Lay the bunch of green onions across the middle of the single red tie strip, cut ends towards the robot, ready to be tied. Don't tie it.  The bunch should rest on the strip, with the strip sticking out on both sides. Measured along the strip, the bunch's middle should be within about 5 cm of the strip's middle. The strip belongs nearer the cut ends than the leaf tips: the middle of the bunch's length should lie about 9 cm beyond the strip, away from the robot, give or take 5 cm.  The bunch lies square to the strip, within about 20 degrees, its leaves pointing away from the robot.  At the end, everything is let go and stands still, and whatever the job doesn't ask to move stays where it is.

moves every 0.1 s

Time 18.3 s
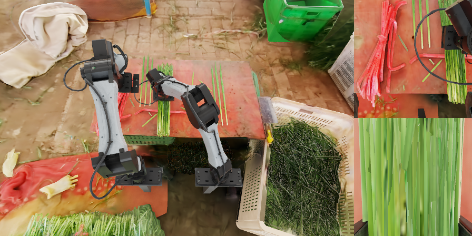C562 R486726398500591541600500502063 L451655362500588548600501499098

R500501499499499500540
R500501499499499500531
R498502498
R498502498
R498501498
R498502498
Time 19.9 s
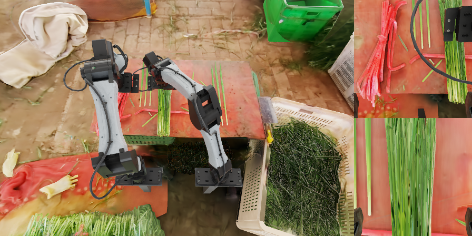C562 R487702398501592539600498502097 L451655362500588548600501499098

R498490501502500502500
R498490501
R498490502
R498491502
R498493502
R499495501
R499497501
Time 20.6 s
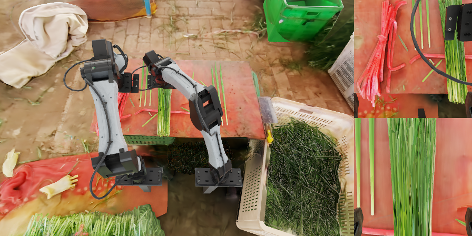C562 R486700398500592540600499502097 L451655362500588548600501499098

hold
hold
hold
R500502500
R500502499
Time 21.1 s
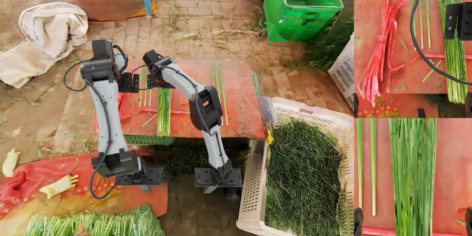C562 R486699399500591541600499502097 L451655362500588548600501499098

hold
R500502499
hold
R501502500
hold
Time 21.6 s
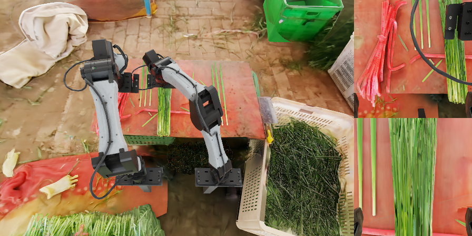C562 R486699399500591541600499502097 L451655362500588548600501499098

hold
hold
hold
hold
hold
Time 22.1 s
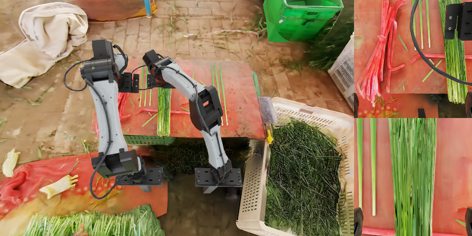C562 R486699399500591541600499502097 L451655362500588548600501499098

done
